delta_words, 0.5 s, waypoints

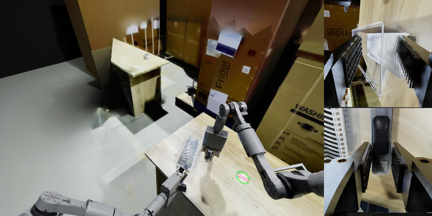R 248 717 463, 0 100 -1, 91 0 -42, 20. L 121 745 396, 57 37 73, -14 92 -36, 38. Base. Camera 838, 0 64 77, 100 0 0

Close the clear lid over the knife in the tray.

R right 0 tipaway 0 close 20 L right 8 down 3 away 21 tipright 1 open 2
